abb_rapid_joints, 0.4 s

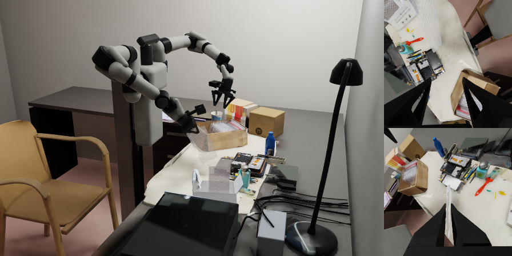R joints -101 81 -118 -123 92 13 -14, 300 -143 247, 39 61 -69, 54 -76 -37, 10. L joints -87 66 -80 -116 25 6 -71, 341 99 308, -18 -36 -91, -89 46 -1, 66. Camera 832 -1654 846, -32 88 -34, 94 34 0
T_ROB_R: MoveAbsJ [-100.7,80.5,-118.2,-123.5,91.8,12.6,-13.9], vmax, fine, tool0;
T_ROB_R: g_MoveTo 10.1;
T_ROB_L: MoveAbsJ [-87.1,65.7,-80.0,-116.0,25.3,5.9,-70.8], vmax, fine, tool0;
T_ROB_L: g_MoveTo 65.8;

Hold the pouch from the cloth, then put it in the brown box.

T_ROB_R: MoveAbsJ [-90.4,78.2,-119.5,-127.1,77.4,-8.6,-10.8], vmax, fine, tool0;
T_ROB_R: g_MoveTo 0.0;
T_ROB_L: g_MoveTo 66.4;
